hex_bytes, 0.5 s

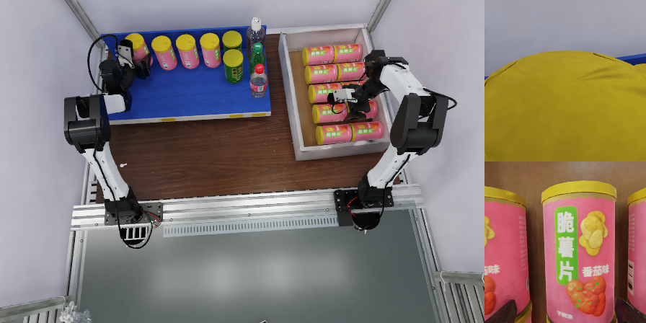R 357 955 520, -34 94 -5, -8 3 100, 82. L -393 904 733, 26 17 95, 96 0 -27, 68. Camera 1031, -1 95 32, 100 1 0

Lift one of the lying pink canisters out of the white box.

7F28128EC7E68067FE30A7778038257FF7F77FC619
